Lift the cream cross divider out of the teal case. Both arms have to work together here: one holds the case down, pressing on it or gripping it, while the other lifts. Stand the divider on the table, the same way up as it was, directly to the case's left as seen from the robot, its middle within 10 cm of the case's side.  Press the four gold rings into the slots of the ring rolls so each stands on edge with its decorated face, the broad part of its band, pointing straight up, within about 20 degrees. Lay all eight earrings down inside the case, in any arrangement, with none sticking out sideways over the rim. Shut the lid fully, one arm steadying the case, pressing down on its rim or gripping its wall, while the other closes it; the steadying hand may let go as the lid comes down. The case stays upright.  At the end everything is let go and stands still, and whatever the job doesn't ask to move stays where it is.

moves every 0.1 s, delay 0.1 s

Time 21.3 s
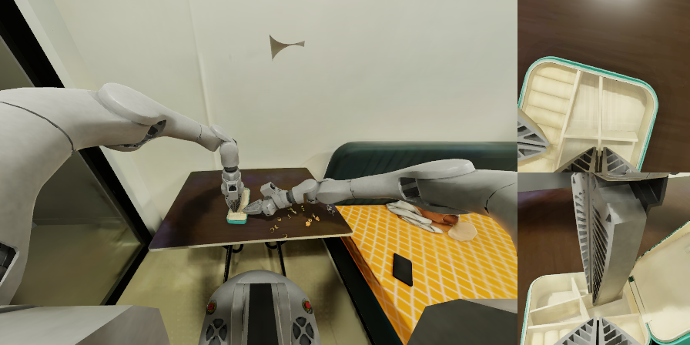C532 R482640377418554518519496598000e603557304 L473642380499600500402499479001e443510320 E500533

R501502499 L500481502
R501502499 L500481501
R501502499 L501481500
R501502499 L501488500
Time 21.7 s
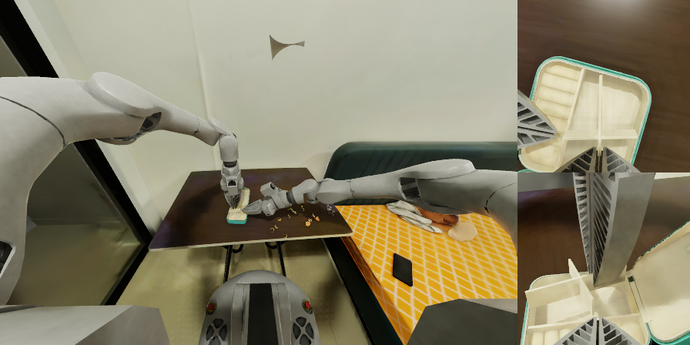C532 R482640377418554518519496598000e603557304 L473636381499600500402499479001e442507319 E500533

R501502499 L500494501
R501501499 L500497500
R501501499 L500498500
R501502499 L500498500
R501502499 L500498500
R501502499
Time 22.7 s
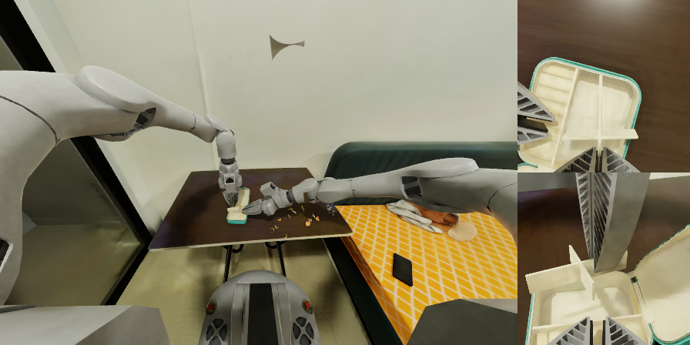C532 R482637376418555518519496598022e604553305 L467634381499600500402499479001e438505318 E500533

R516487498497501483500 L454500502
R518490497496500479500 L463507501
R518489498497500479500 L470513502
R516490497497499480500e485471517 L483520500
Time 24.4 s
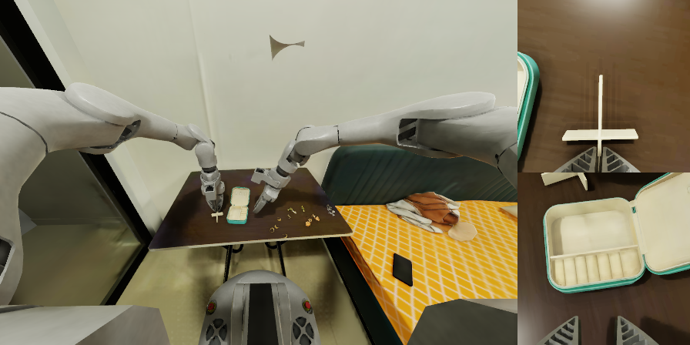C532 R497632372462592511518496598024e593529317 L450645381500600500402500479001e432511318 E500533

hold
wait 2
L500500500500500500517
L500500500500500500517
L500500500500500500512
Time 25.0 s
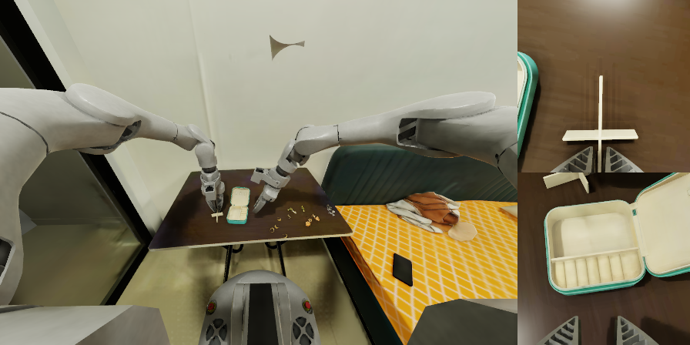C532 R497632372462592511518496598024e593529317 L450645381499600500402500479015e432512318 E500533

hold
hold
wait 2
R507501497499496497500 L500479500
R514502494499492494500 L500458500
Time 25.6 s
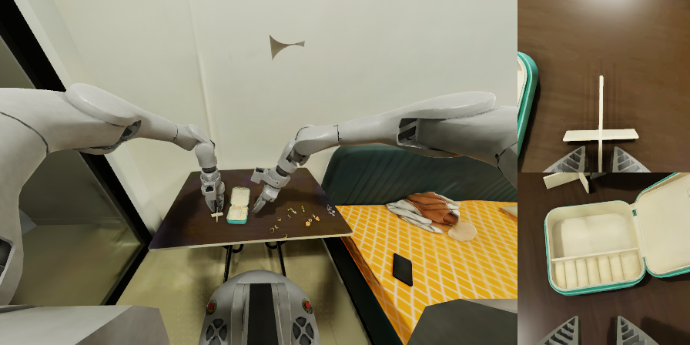C532 R497632371462592509515497599024e593528317 L450643381499600500402499479017e431510318 E500533

R519504495500490492500 L500460501
R518503495500490492500 L500474501
R518502494499491492500 L507486496500485500500
R519502494500491492500 L513490492499470500500
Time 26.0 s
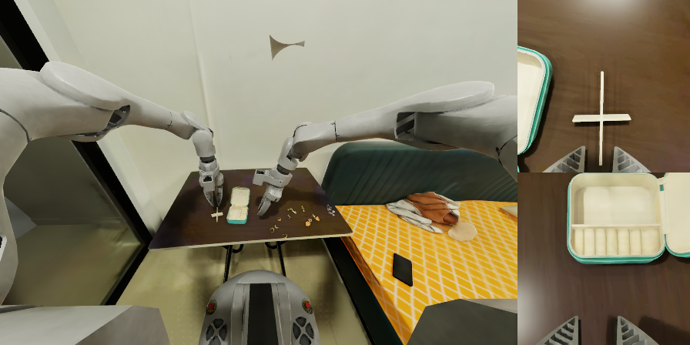C532 R504633368472596503501497600024e591525318 L452632380500600500404500471017e429503315 E500533

R519502495500490492500 L513490494500465500500
R518503494500490492500 L513490495501465500500
R518502495501490492500 L514491494501464501500
R519502494501490492500 L513491493500464501500
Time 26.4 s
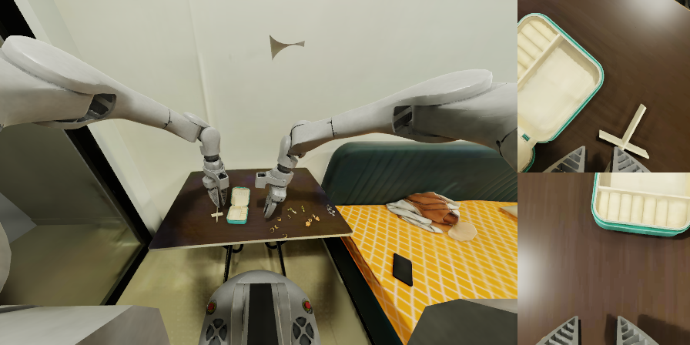C532 R512634365483599501485497599024e588520318 L457630378500600500436500423017e428496313 E500533

R518503492501490492500 L514491492500465501500
R518503492502490492500 L515491493500465500500
R518503492502490492500e499496500 L516491494501465500500
R518503493501490492500e499497500 L515492493500465501500
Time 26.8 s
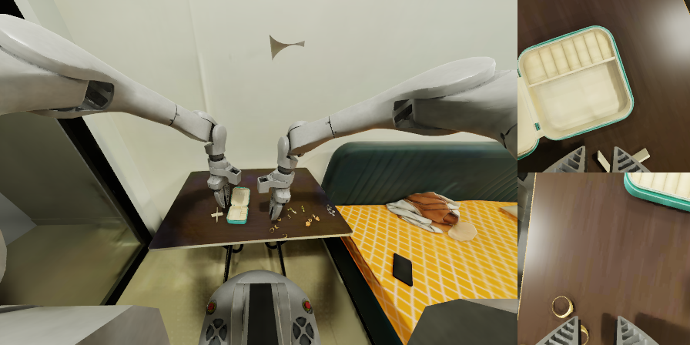C532 R519635362494600502471497596024e587517318 L463627375501600500482500402017e430493312 E500533

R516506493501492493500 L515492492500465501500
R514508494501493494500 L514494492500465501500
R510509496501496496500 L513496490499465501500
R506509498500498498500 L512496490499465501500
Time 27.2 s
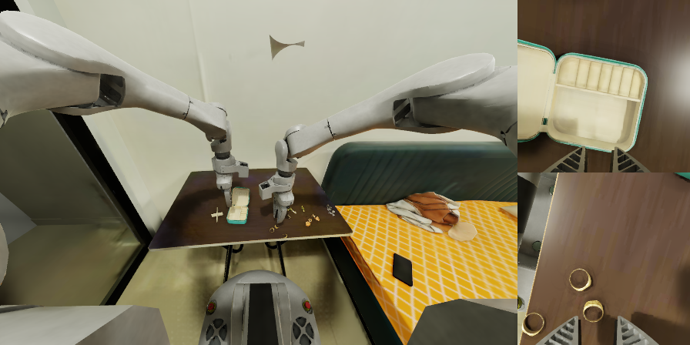C532 R523637360500600503463497593024e587517318 L469623373501600501532500405017e433493313 E500533

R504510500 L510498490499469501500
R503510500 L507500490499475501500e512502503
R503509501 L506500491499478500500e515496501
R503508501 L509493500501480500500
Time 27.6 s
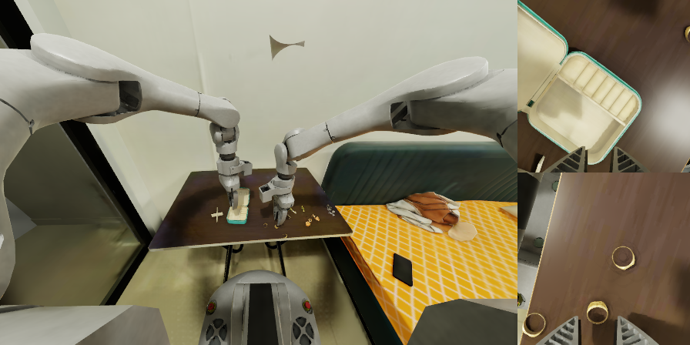C532 R523640360500600502463498593024e586518319 L471624368500600499562499421017e436495314 E500533

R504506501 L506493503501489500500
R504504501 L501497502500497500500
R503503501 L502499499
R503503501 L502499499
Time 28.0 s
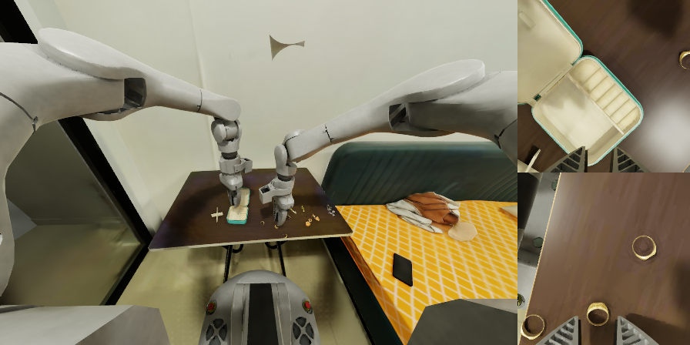C532 R523641360500600502463498593024e586518319 L472622369500600500569500428017e438494314 E500533

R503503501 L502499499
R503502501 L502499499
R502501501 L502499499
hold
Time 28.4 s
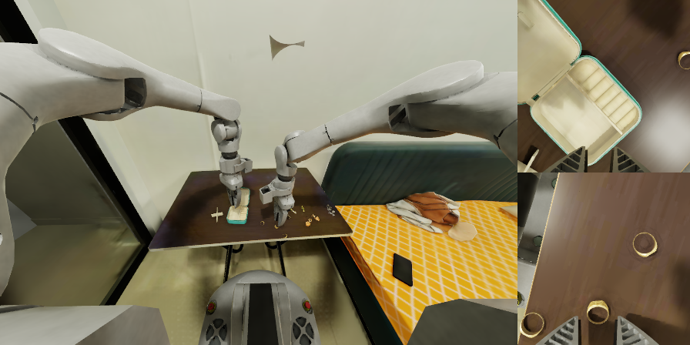C532 R524641360500600502463498593024e586519319 L472622369500600500569500428017e438494314 E500533

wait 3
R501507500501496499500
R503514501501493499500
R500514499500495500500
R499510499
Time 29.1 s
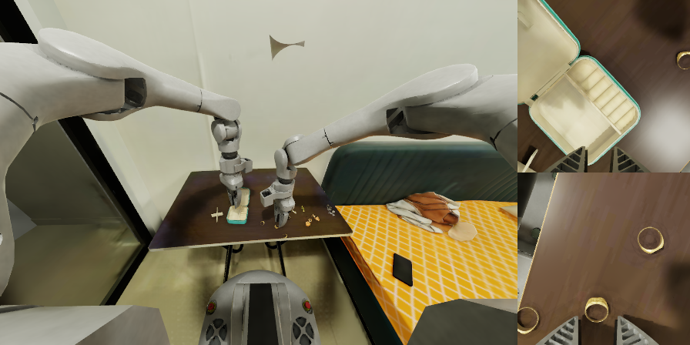C532 R525645361501600504457497590024e586520319 L472622368500600499569499428017e438494314 E500533

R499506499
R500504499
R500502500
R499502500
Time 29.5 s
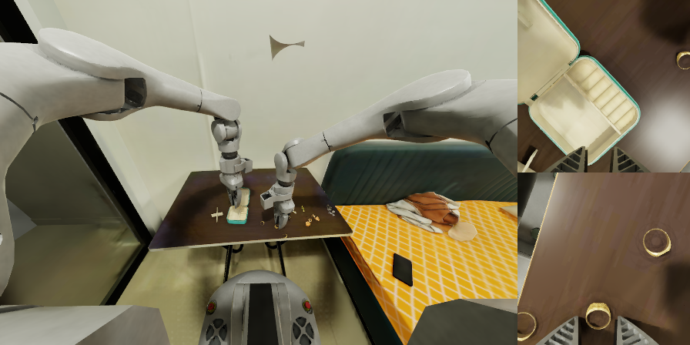C532 R525647361501600503457497590024e586521319 L472622368500600499569499428017e438494314 E500533

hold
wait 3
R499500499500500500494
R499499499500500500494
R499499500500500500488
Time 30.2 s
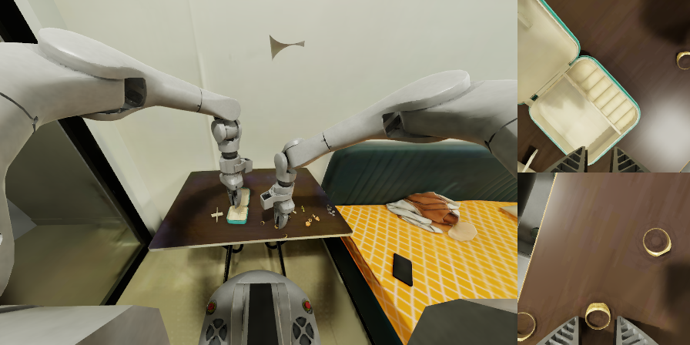C532 R525647361501600504457497590019e586521319 L472622368501600499569499428017e438494314 E500533

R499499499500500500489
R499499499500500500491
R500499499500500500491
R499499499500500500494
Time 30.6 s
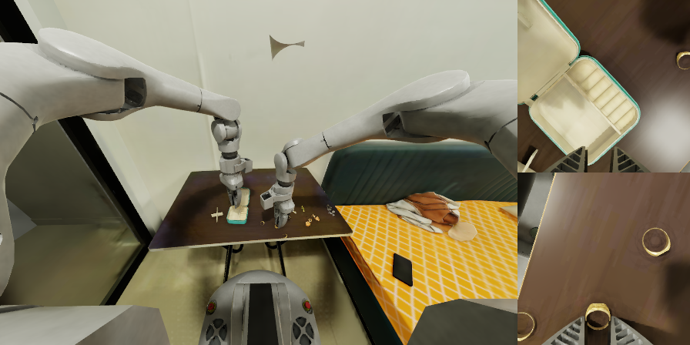C532 R525647361501600504457497590015e586521319 L472622368501600499569499428017e438494314 E500533

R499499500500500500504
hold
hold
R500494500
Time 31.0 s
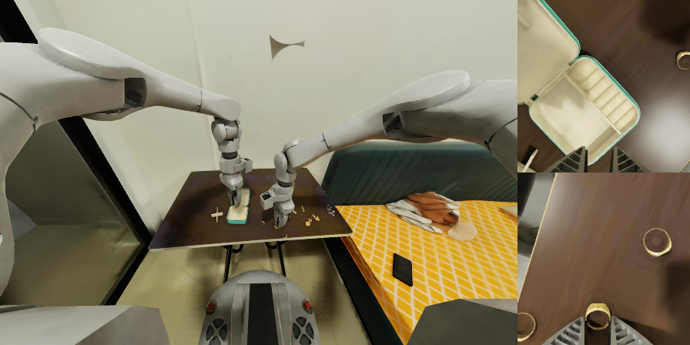C532 R525647361502600504457497590015e586521319 L472622368501600499569499428017e438494314 E500533

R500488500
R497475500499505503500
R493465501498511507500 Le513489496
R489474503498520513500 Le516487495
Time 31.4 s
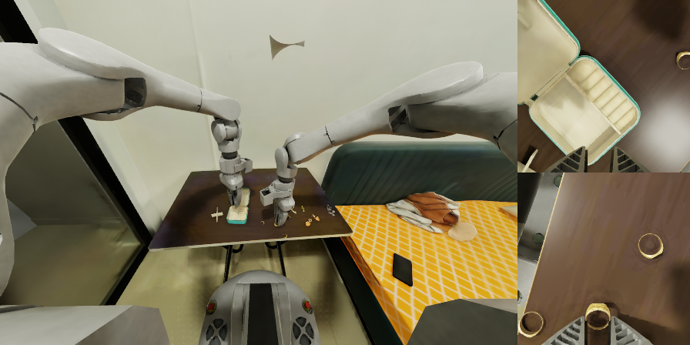C532 R523638360497600502464497593015e590519317 L471623367500600498570498428017e439493314 E500533

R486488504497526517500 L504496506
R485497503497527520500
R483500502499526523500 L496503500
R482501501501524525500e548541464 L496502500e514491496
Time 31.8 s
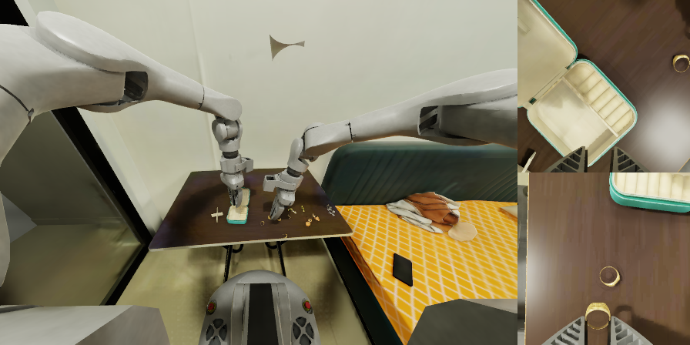C532 R515634362470595505500494600015e603525310 L473622368500600499569499428017e442491313 E500533

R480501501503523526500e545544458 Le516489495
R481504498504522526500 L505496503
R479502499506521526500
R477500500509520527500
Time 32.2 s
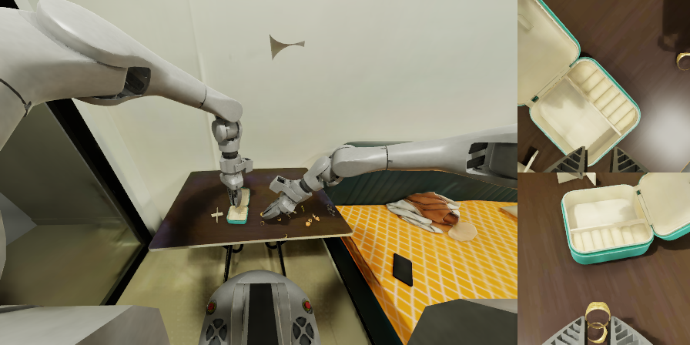C532 R506632364442577526533493594015e618540294 L473622369500600500569499428017e445489312 E500533

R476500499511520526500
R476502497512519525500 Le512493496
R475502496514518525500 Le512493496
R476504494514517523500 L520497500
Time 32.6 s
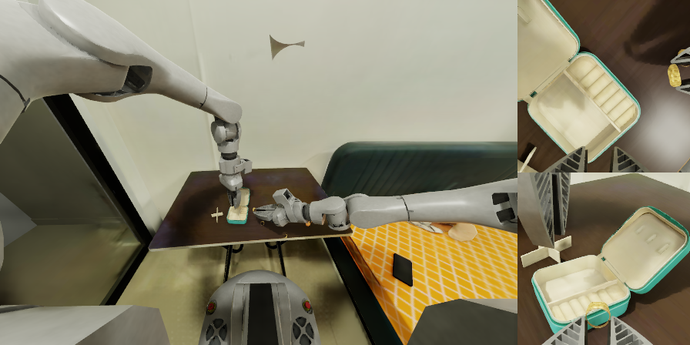C532 R496629367431544557560491580015e622556281 L473622369500600500569499428017e449488312 E500533

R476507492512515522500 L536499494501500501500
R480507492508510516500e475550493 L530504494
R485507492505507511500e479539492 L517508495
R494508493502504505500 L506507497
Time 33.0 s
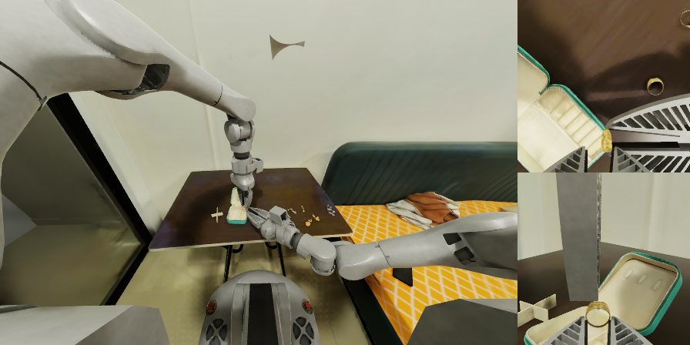C532 R489630366434518573574496567015e615573278 L486622367500600501569500427017e456488311 E500533

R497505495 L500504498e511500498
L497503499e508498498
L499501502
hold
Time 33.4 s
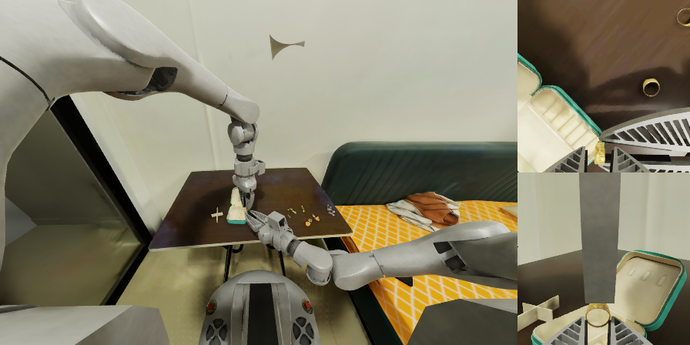C532 R488631365435517574574497567015e614576277 L486623367500600500569500427017e458488311 E500533

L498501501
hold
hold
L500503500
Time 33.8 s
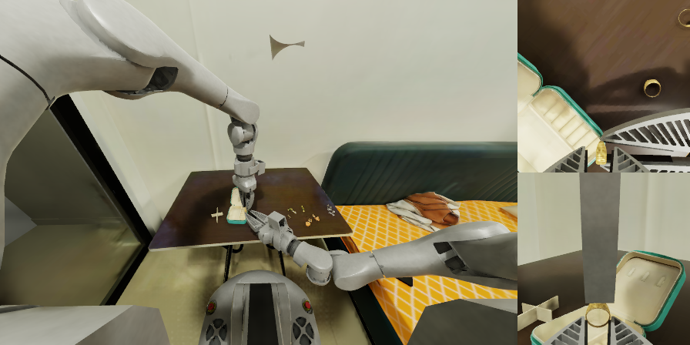C532 R488631365435517574574496567015e614576277 L485623367500600500569501428017e458488311 E500533

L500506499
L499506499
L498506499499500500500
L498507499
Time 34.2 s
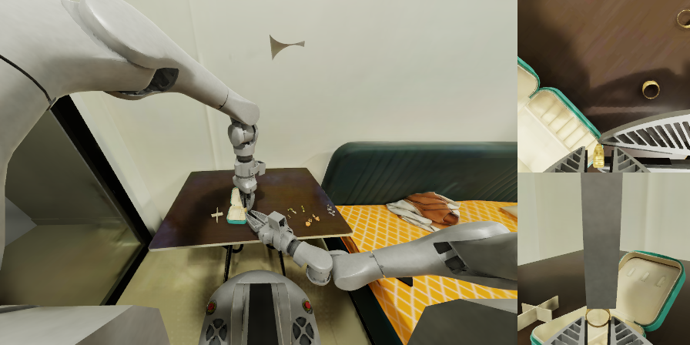C532 R488631365435517574574496567015e614576277 L486625367500600500569500428017e458489311 E500533

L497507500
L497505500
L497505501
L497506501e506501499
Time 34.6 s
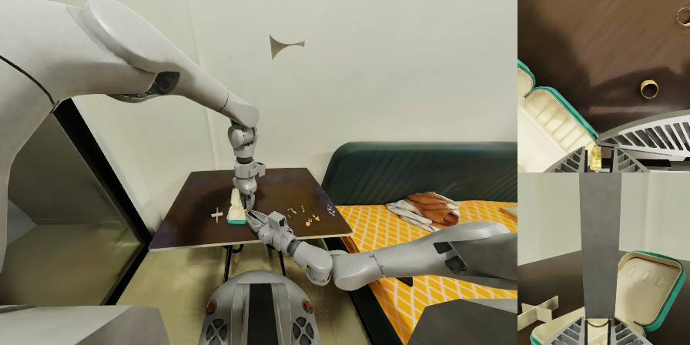C532 R488631365435517574574496567015e614576277 L486626366501600499569499428017e459490312 E500533

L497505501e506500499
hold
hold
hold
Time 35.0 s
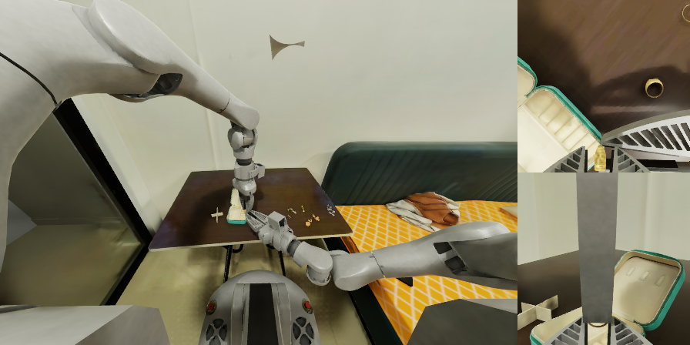C532 R489631365435517574574496567015e614576277 L485627367500600500569500428017e460490312 E500533

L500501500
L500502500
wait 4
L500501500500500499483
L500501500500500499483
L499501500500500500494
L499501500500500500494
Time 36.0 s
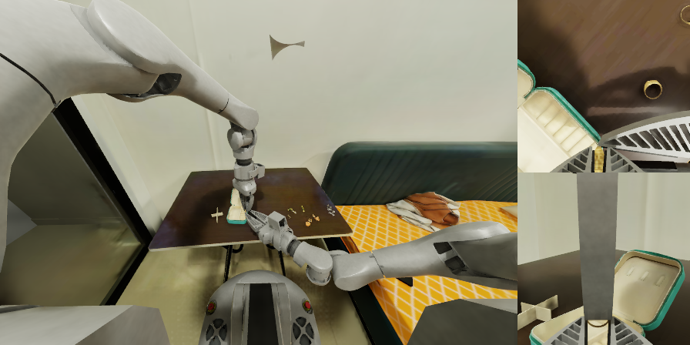C532 R489631365435517574574496567015e614576277 L485628367501600500569499428007e459490312 E500533

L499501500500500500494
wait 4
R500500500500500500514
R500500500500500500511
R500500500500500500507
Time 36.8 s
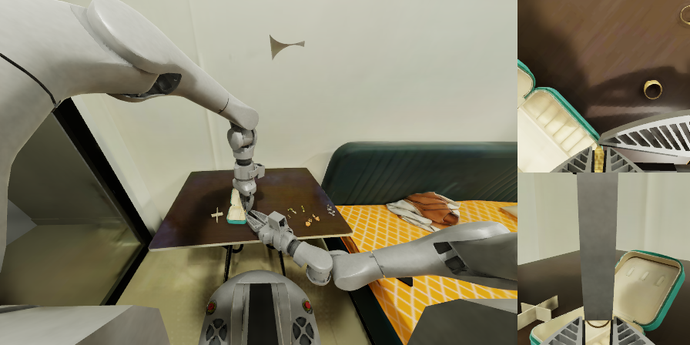C532 R489631365435517574574496567025e614576277 L486628367501600500569499428007e459490312 E500533

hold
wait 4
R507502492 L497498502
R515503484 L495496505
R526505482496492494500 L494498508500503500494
